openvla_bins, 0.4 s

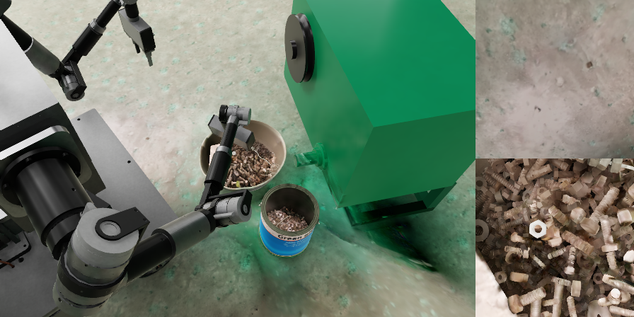R -4 -55 1450, 13 28 95, 87 42 -25, 82. L -347 -378 1434, 1 56 83, 62 65 -45, 82. Camera 1294, 0 -57 -82

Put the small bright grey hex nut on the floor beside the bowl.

119 137 142 122 134 128 255 128 128 128 128 128 128 255
